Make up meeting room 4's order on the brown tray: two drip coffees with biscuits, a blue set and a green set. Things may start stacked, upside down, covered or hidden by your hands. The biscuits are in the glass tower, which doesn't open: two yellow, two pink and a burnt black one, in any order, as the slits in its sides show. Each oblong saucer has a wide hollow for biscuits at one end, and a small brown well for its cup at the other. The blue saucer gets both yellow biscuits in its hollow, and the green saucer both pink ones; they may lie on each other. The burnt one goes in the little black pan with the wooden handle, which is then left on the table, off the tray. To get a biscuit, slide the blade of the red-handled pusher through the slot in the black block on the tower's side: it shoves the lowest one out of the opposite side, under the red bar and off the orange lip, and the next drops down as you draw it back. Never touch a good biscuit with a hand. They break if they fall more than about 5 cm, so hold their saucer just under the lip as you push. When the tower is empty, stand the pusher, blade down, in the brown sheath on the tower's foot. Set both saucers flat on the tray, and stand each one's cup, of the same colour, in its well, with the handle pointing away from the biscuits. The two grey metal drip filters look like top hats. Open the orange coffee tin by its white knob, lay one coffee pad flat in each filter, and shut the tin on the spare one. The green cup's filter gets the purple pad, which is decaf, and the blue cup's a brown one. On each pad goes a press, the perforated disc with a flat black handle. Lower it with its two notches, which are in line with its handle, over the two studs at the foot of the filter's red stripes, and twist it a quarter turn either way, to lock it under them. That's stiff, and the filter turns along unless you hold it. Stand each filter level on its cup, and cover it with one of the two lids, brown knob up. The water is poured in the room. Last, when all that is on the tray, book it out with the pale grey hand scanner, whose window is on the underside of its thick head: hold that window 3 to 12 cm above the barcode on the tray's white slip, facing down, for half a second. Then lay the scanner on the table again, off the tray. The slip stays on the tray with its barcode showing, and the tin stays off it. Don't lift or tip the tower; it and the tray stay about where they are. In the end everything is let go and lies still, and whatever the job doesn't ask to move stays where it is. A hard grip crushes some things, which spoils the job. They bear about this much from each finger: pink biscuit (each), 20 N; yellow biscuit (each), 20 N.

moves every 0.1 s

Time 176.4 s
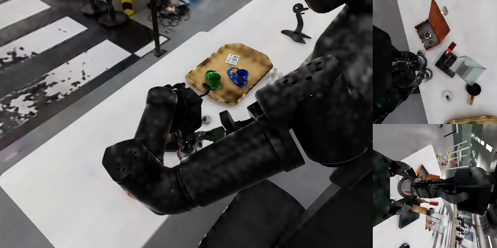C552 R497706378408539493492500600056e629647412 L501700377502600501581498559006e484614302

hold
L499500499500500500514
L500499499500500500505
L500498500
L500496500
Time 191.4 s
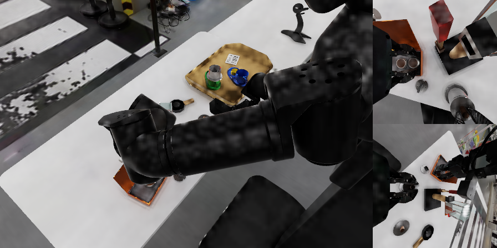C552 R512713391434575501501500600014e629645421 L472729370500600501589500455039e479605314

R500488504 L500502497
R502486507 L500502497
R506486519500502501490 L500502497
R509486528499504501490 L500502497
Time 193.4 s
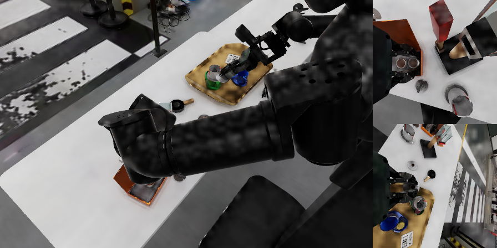C552 R539691465437574521532500595014e658618444 L472729370500600501589500455039e479605314

L500502497
L500502497
L500502497
L500502497
L500502497
L500502497
L500502497
L500502497
L500502497
L500502497
L500502497
L500502497
L500502497
L500502497
L500502497
L500502497
L500502497
L500502497
R499501506 L500502497
R497501511 L500502497
R495503524 L500502497
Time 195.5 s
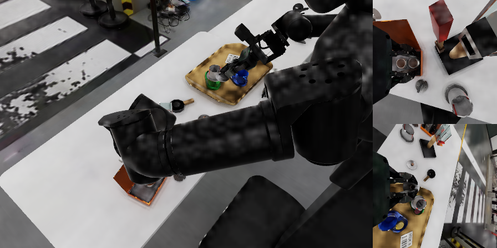C552 R538691468436574520532501595014e657618445 L472729370500600501589500455039e479605314

R493504531 L500502497
R493505536 L500502497
R492505536 L500502497
R492506536 L500502497
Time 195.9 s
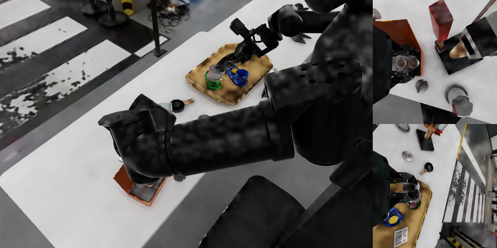C552 R535693481436574520532501595014e652618447 L472729370500600501589500455039e479605314

R491505535501501500490 L500502497
R493507528 L500502497
R495509520 L500502497
R497509509 L500502497
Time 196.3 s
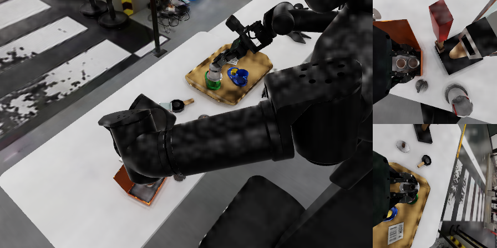C552 R533696491436574521532500595014e647620449 L472729370500600501589500455039e479605314

R498507503 L500502497
R499504500 L500502497
R500502500 L500502497
L500502497
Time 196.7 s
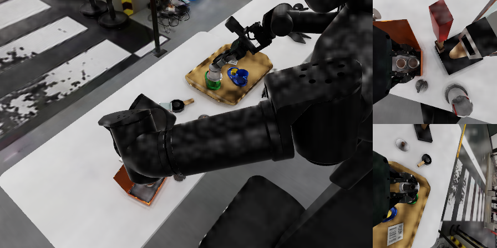C552 R533698491436574522532500595014e646620449 L472729370500600501589500455039e479605314

L500502497
L500502497
L500502497
L500502497
L500502497
L500502497
L500502497
L500502497
L500502497
L500502497
L500502497
L500502497
L500502497
L500502497
L500502497
L500502497
L500502497
L500502497
R500501500 L500502497
R500504500 L500502497
R500506500 L500502497
R500504499 L500502497
L500502497
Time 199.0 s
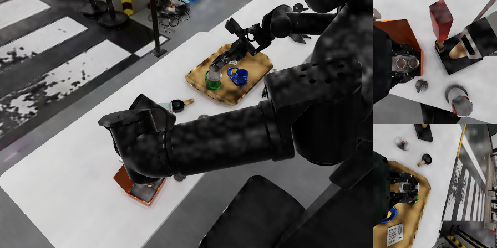C552 R533699491436574522532500595014e646621449 L472729370500600501589500455039e479605314

R500501500500500500520 L500502497
R500501500500500500520 L500502497
R501501500500500500517 L500502497
R500500500500500500508 L500502497
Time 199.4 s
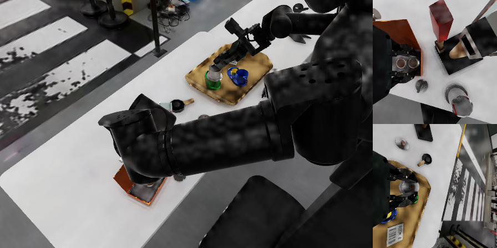C552 R533699491436574522533500595031e646621448 L472729370500600501589500455039e479605314

L500502497
L500502497
L500502497
L500502497
L500502497
L500502497
L500502497
L500502497
L500502497
L500502497
L500502497
L500502497
L500502497
L500502497
L500502497
L500502497
L500502497
L500502497
R500499500 L500502497
R500497500 L500502497
R500494500 L500502497
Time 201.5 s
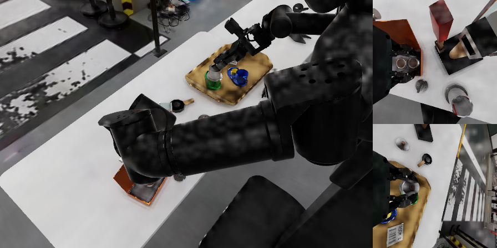C552 R533699491436574521532500595033e646621449 L472729370500600501589500455039e479605314

R500491501 L500502497
R500489495501497500500 L500502497
R499487487500495501500 L500502497
R496490471499489503509 L500502497
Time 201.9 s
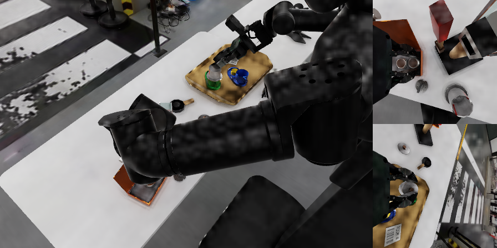C552 R532694487434573518527501596034e648619450 L472729370500600501589500455039e479605314

R494493459499484504509 L500502497
R493500444498479504516 L500502497
R492504435498476505512 L500502497
R492510431498475506516 L500502497
